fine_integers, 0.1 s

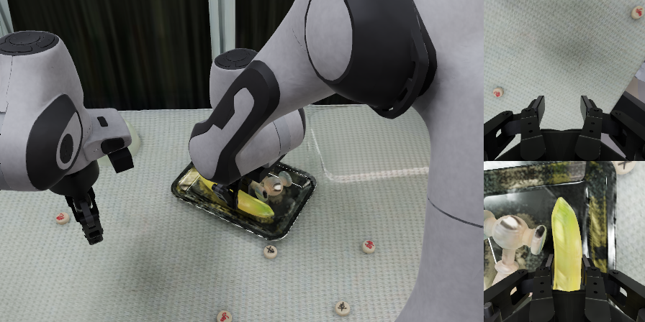R 504 -59 28, 0 0 -100, -78 62 -1, 31. L 345 180 169, -1 1 -100, -91 -42 0, 46. Camera -142 -34 816, 68 -3 -73, -5 -100 0
50435,-5853,2840,-13638,28285,-92,3053,34470,17997,16936,-26484,16857,118,4574

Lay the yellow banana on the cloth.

50362,-6112,5627,-13666,28262,-85,533,34488,17755,16935,-26504,16816,125,4600
